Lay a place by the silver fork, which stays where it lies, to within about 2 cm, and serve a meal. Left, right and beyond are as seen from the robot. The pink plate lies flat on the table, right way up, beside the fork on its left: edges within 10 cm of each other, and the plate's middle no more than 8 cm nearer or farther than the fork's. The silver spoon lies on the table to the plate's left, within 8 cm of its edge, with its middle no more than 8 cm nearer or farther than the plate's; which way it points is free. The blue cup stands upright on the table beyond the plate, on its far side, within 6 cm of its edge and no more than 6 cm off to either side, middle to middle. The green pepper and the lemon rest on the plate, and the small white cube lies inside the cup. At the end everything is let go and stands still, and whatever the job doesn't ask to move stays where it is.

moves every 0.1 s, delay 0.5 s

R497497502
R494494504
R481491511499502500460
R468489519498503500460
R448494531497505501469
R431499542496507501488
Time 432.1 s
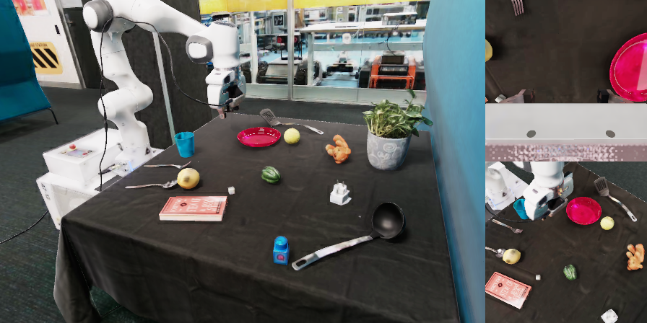C528 R487590502497600500454499411080e385506554

R418513549494508501500
R410525552493508500500
R413536549492507499500
R420543544492507498500
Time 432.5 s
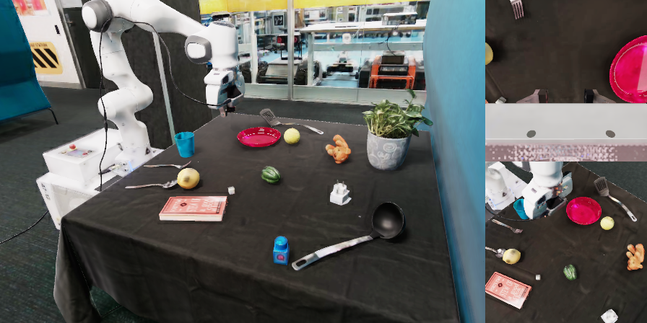C528 R483590504496600501453499412038e380506557

R436542533492506497500
R450538525493505497500
R468526514494503497500
R482516507495502497500
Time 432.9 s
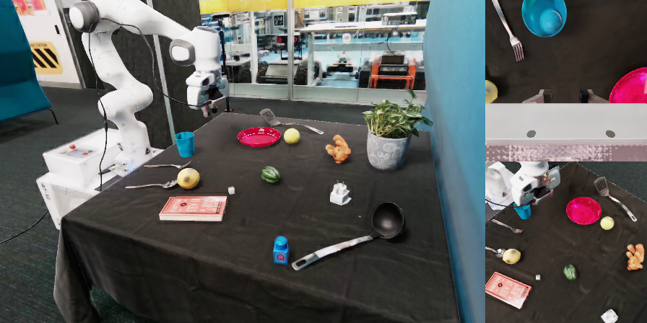C528 R465595516492600500448496415035e366506564

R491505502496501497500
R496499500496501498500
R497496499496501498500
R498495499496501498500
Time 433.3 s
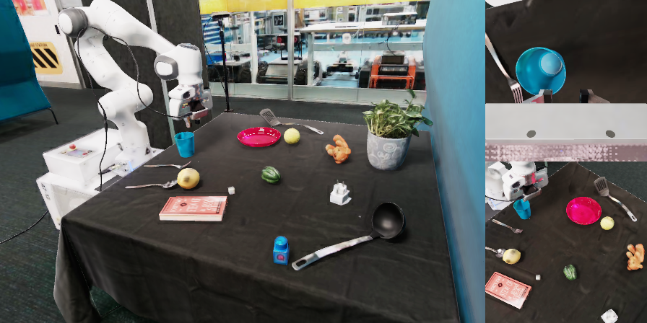C528 R447608527492600497443493418035e350511573

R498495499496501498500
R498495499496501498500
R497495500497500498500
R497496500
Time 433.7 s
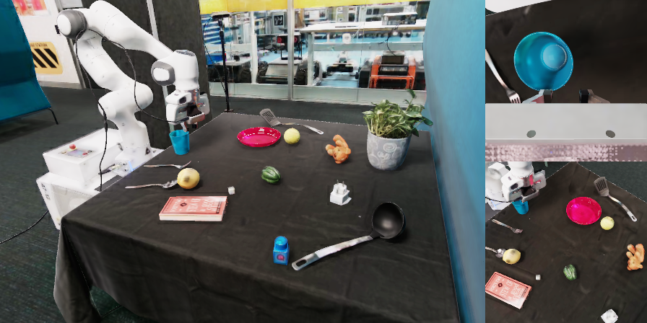C528 R444612528492600496443492418035e348512574

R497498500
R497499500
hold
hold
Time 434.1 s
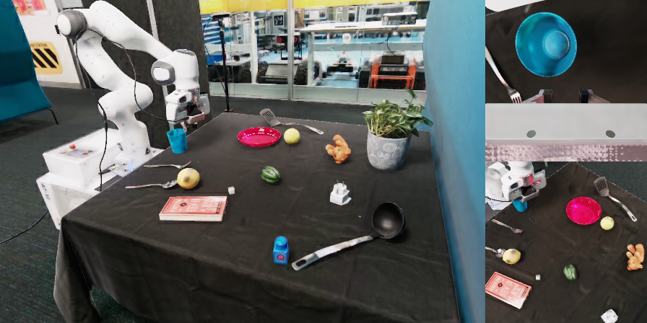C528 R445611528493600494442491419035e348512574

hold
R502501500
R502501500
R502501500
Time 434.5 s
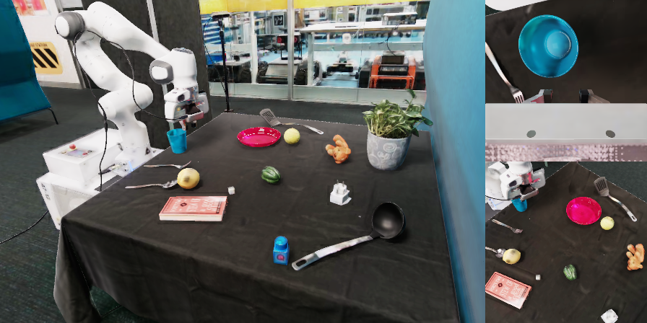C528 R444610528495600492442491419035e345513576

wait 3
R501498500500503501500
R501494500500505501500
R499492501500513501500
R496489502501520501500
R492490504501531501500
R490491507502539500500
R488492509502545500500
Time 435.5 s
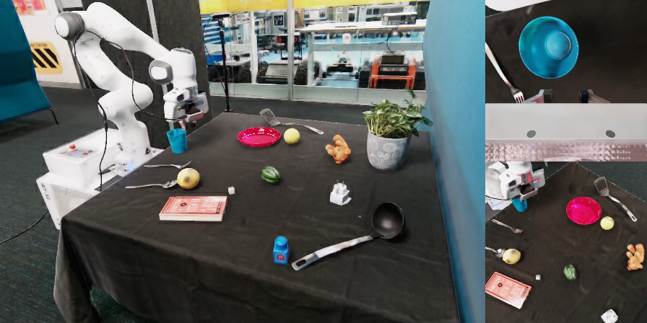C528 R443610528495600492442491419035e345513576

R487493510501547499500
R487498509501542499500
R488503508501537499500
R489504507502526499500
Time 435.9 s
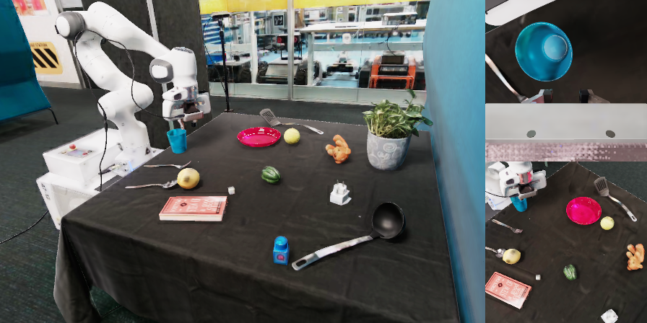C528 R443610528493599493426489434035e345514578

R490503506502518499500
R493500505502511499500
R495498505502506499500
R495497505502504498500
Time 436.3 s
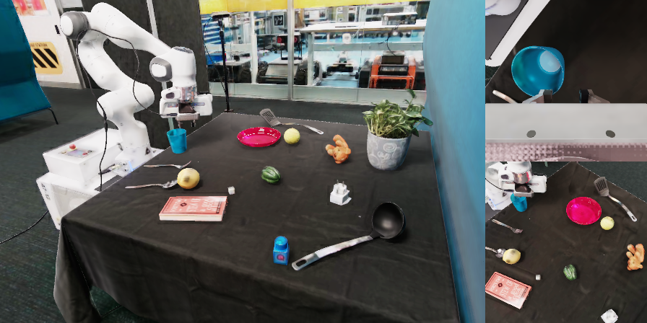C528 R440610530490599496403489477035e346515583

R496496505502502498500
R496496505502502499500
R495496504
R496497503
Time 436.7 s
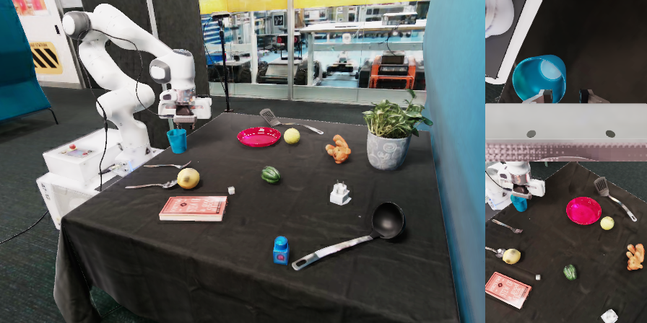C528 R439612530489599498401489490035e347515585

R498499501
hold
hold
hold
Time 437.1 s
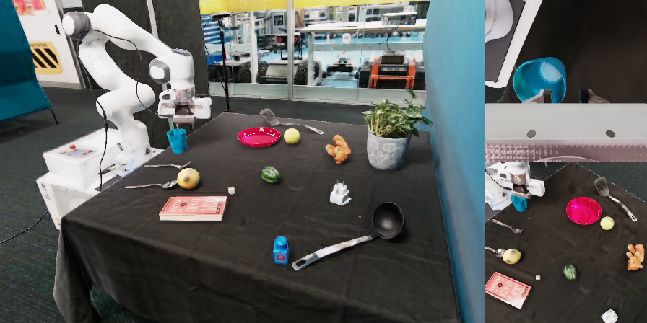C528 R439611531490599499401490492035e346516586

hold
hold
hold
hold
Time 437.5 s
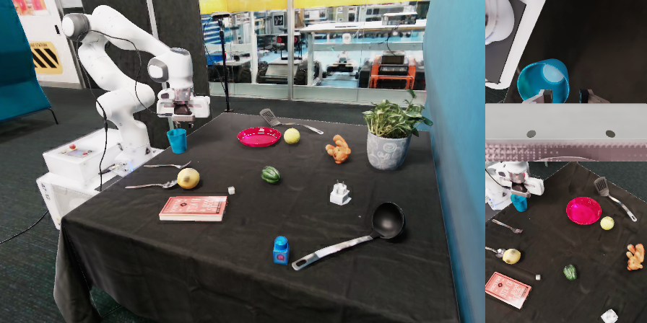C528 R438611531490600499401490493035e344517587

R501510500
R500519500
R499526499
R500530499
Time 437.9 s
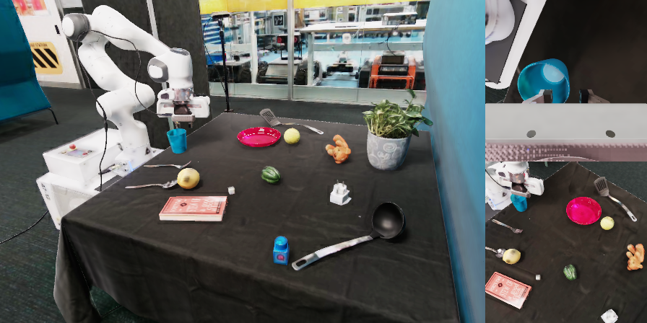C528 R438611531490600499401490493035e344517587

R501527499
R503523499
R505516499
R505510499
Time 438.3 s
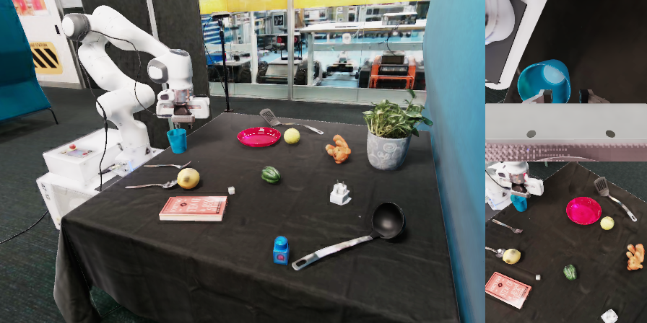C528 R437612531490600499401490492035e345517587

R505507499501500500466
R505505499500500500466
R505505499500500499481
R505505499
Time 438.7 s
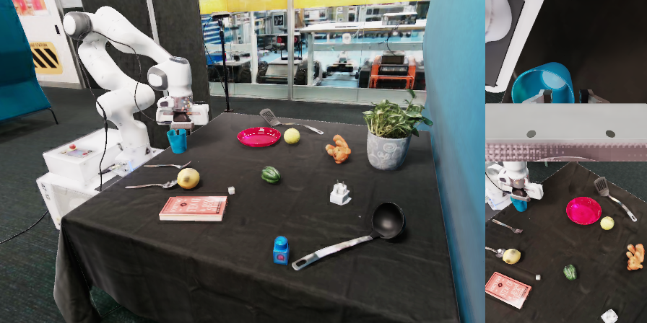C528 R436619531490600499401490493035e347516586

R504505500
R503504500
R503500500
R503496500
